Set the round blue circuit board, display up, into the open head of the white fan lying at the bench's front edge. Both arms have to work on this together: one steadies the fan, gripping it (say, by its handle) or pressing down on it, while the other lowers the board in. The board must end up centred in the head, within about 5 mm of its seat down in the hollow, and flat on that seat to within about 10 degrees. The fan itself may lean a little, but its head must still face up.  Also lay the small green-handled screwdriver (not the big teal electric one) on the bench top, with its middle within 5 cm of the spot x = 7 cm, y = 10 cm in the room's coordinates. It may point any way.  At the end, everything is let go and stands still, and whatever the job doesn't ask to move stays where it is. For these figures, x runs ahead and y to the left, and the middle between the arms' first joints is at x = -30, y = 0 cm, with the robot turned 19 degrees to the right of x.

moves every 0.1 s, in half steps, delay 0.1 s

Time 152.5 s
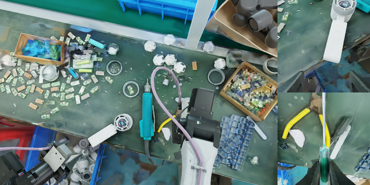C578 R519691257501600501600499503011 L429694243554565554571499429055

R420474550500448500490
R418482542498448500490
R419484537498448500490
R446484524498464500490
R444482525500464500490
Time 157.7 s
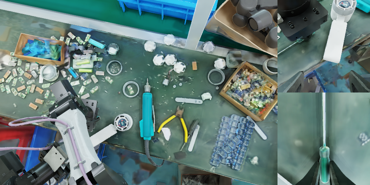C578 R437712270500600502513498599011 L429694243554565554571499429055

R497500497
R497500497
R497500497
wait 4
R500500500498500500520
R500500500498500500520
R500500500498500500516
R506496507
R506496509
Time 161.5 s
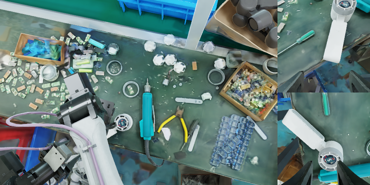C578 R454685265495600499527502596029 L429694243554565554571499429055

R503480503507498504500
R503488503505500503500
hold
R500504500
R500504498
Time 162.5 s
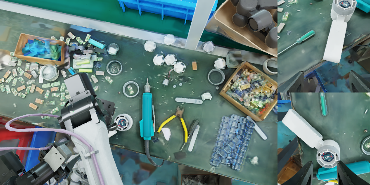C578 R455682266493600503526499597029 L429694243554565554571499429055

hold
hold
hold
hold
hold
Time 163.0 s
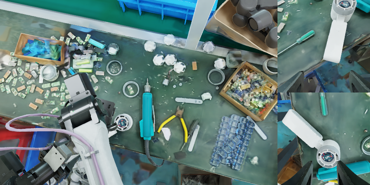C578 R455682266493600503526499597029 L429694243554565554571499429055

hold
hold
hold
hold
hold
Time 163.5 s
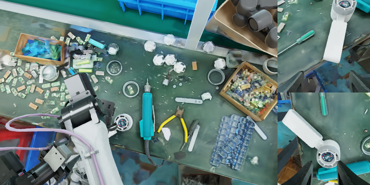C578 R455682265493600503526499597029 L429694243554565554571499429055

done
